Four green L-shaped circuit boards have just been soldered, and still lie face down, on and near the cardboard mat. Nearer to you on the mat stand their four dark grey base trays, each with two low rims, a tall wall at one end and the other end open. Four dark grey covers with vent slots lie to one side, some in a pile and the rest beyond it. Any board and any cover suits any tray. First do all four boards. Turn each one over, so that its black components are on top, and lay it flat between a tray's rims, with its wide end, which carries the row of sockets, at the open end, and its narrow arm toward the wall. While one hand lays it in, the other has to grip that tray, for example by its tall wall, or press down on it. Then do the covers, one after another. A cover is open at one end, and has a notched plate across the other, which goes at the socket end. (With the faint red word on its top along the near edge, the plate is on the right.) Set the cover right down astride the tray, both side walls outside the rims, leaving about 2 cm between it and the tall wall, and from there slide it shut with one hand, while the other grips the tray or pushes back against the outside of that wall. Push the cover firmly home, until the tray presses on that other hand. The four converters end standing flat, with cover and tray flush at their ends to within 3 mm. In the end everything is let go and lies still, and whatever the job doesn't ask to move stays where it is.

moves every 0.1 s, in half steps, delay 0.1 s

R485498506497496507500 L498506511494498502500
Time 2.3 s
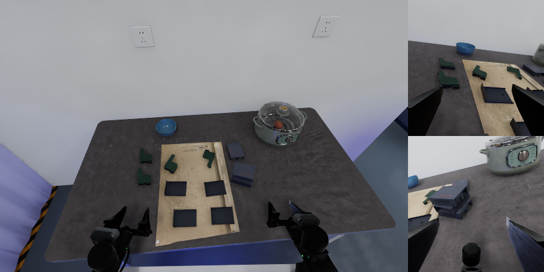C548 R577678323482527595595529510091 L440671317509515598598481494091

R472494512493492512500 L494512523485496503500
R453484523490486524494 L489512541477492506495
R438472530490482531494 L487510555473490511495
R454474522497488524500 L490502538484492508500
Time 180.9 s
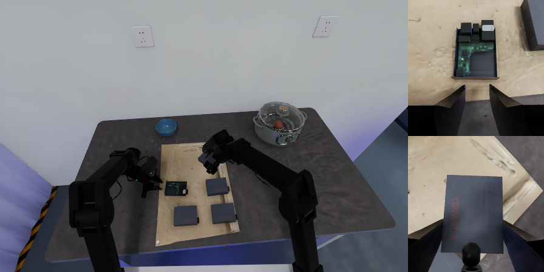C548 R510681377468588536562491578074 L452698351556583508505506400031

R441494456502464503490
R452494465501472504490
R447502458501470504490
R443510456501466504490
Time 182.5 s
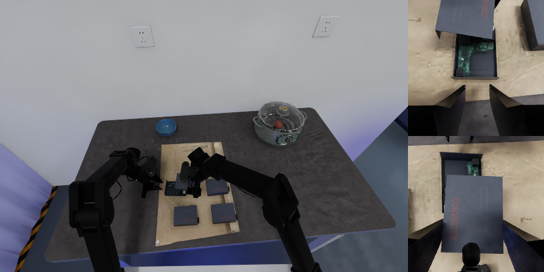C548 R483691358457589517510486599074 L452698351556583508505506400031

R478492481497490507490
R478492481497490507490
R483492485497492507490
R486490490496494508490
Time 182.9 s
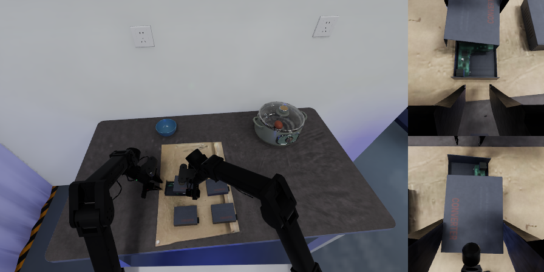C548 R482692356456589515506486599074 L452698351556583508505506400031

R488486493496496508490
R490486492496496508490
R492486491497498507490
R492488491497498507490
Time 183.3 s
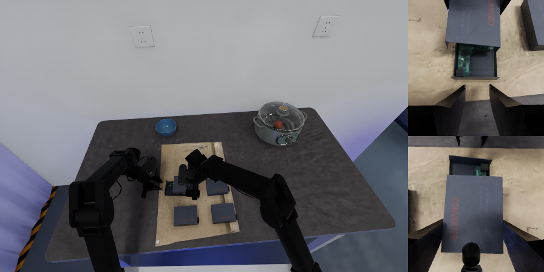C548 R481692356456589515505486599074 L452698351556583508505506400031

R492488491497498507490
R491486494497498507490
R491484494497498507490
R491484494497498507490
R493484493497498507490
R491484494497498507490
R493486493497498507490
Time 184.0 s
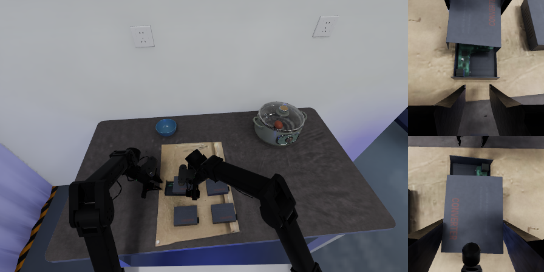C548 R481692356456588515505486599074 L452698351556583508505506400031

R493488493496498505490
R493488493496498505490
R494490495496498505490
R494492495496498505490
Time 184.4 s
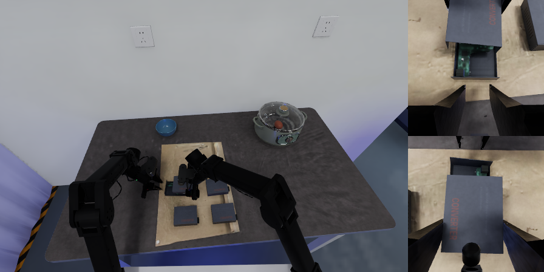C548 R481692356455588514505486599074 L452698351556583508505506400031

R494492495
R495492493
R495492493
R494492495
R494492495
R495492493
R495494493
R495494493
R495494493
R493498493496498505490 L501506502
R490504492496498505490 L502512503
R484512494496498505490 L507520507500502500500
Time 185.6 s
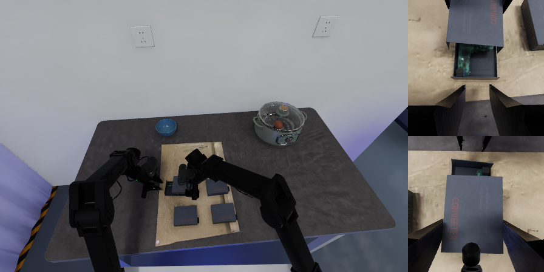C548 R480692356454588514504487599074 L452699351556583508505506400031

R480520492495496506490 L510526510
R479520490495496506490 L508520509
R480514492497496507490 L506512508502502499500
R484508494497498507490 L502506506
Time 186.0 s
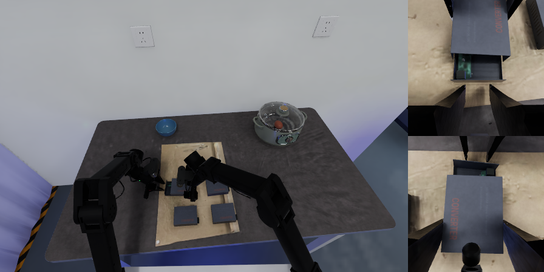C548 R478696355452587511503489599074 L453702352556583507504506400031

R488506493496498505490 L501504502
R492502496
R494500499
R496498501
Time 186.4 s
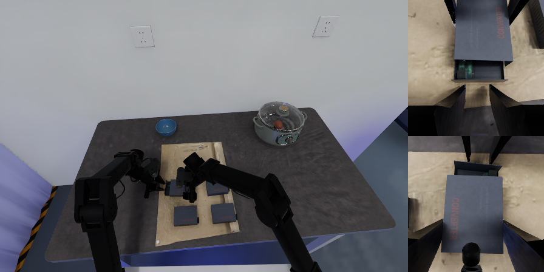C548 R477697355452587511503489599074 L453703352556583507504506400031

R497498502
R497500502494498502490
R498504501491498501490
R501508497487498499490
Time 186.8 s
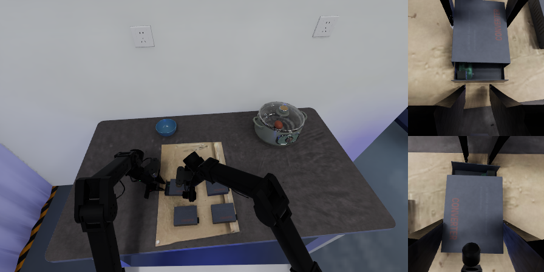C548 R476698356451587509503491600074 L453703353556582507504506400031

R502512496484498499490
R505514497483500497490
R507518495483500497490 L501500502
R508518494488500496490 L503500501
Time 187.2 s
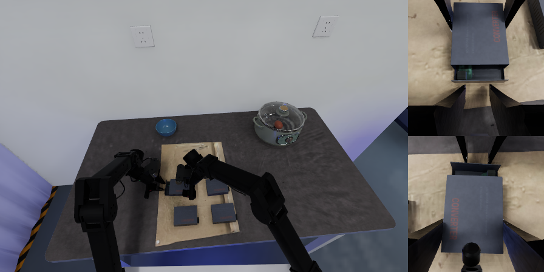C548 R476699356451587502502498600074 L453703353556582507504506400031

R508518494491500497490 L506500501
R509516496494500495490 L506500501
R508516494494500495490 L506500501
R508516494495500496490 L504500499
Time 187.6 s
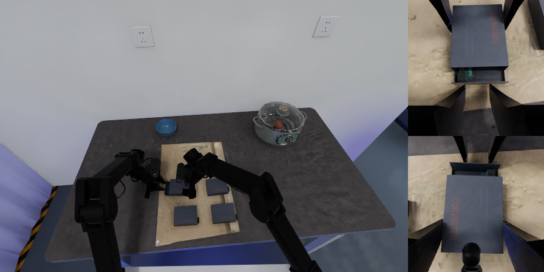C548 R476699357451587499502502600074 L454703353556582507503506400031

R508516494495500496490
R504516495
R500514493 L503498501
R493514493 L504498499
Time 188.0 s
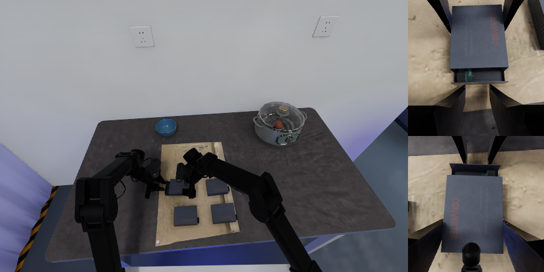C548 R476699357451587499502502600074 L454703353556582507503507400031

R485512493496500498490 L504498499
R482512491 L504498499
R479508487496500501490 L507496500
R481504486497498502490 L512494499499500496500
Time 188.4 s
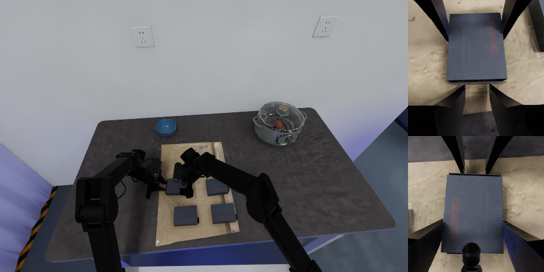C548 R472699357451587500502502600074 L455703352556582507503506400031

R478500486496496505490 L516492499498500494500
R473496485498494508490 L523490499499502491500
R469492483498494511490 L529486497499504488500
R466490482498494511490 L531486496500504486500
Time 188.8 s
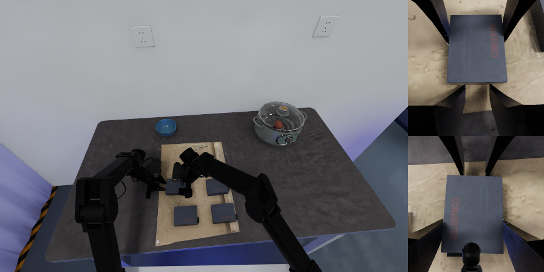C548 R472699357451587500502502600074 L455703353556583507504506400031

R462488480497492514490 L535486495499504484500
R456484479499490516490 L540484495499504481500
R453482477500490517490 L544480494499504481500
R453482477500490517490 L546482493498506479500
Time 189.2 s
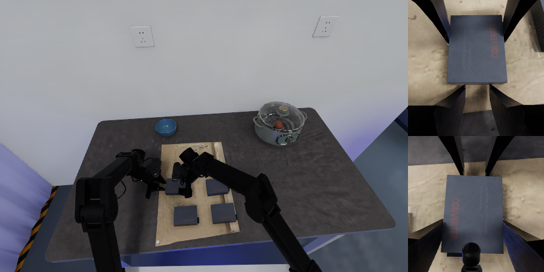C548 R472699358451587500502502600074 L454703353556583507504506400031

R451480478499490520490 L549480493498506479500
R448478477499488520490 L550478492500506478500
R447478476499488520490 L550480492500506478500
R450478476499488520490 L550480492499506477500
R450478476499488520490 L550478492499506477500
R449478475499488520490 L550478492499506477500
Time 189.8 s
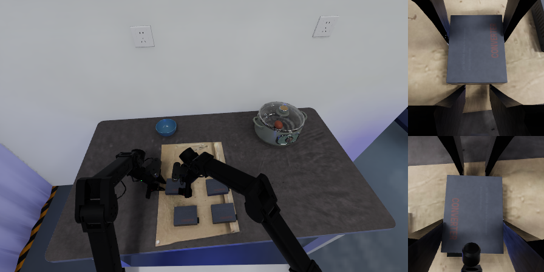C548 R472699358451587500502502600074 L454703353556583507504506400031

R450478476499488520490 L550478492499506477500
R450478476499488520490 L550478492499506477500
R449478475499488520490 L550478492499506477500
R450478476499488520490 L550478492499506477500
R456480479500490517490 L542482493499506481500
R462484480499492516490 L534484494499504484500
R474488486498494511490 L519490496498502489500
R486492490497496507490 L506496498499502496500
R490494492499498506490 L502498499501502497500
R493494493498498504490 L497500499500500500500
R493494493498498504514
R493494493498498504514
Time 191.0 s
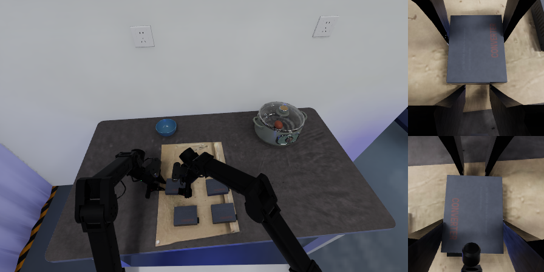C548 R472699358451587500502502600074 L454703353556583507504506400031

R493494493498498504512
R497496495
R498496494
R498498494
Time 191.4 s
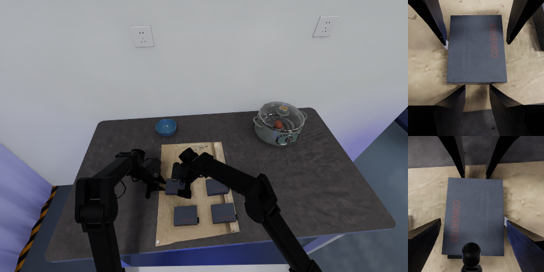C548 R471699357450586500502501600086 L454703353556583507504506400031

R499496496
R504484495 L494486499
R508468494 L492470498
R520442491 L478444493500500500528
R529422490 L472428488502500499528
R542410483 L466422479500500500540
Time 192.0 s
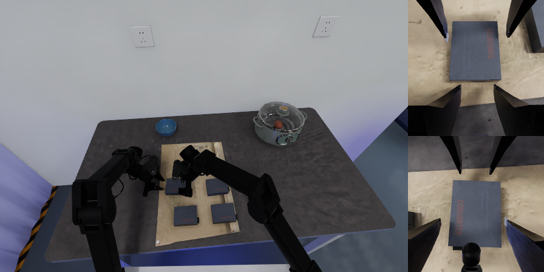C548 R473692357449586500502501600086 L452696352556583507504506400049

R551410479 L468426474500502500535
R544434480 L474444476500502500522
R533460480494498499500 L480462482500502500506
R519488485493498497500 L490482490
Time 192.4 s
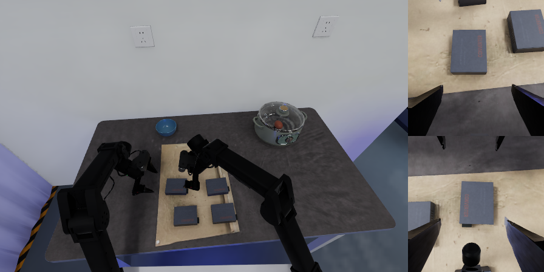C548 R481676355448586501502500600086 L447684349556582507504506400090

R507498488 L495492496
R502500492 L497496499
R501498494 L498496501
R501500494 L498496501
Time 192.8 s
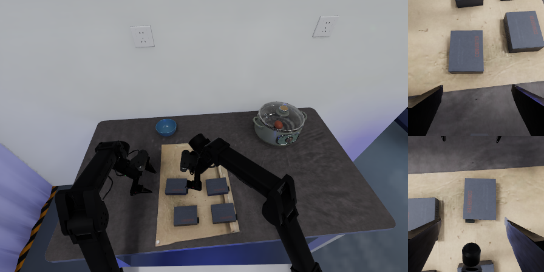C548 R482675354449586500502502600086 L446683348556582507504506400090

R500500493 L498496501
R501500494
R501500494
R500500493
R501500494
R499500496
R499500496
R501500494
R500500493
R501500494
R501500494
R500500493
R501500494
R501500494
R500500493
R500500493
R501500494
R501500494
R500500493
R501500494
R501500494
R500500493
R500500493
R501500494
R501500494
R501500494
R500500493
R500500493
R499500496
R499500496
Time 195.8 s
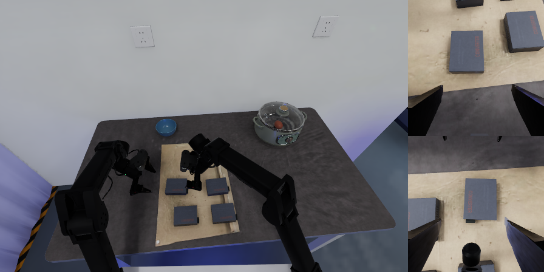C548 R482675354449586499502502600086 L446682348556582507504506400090

done
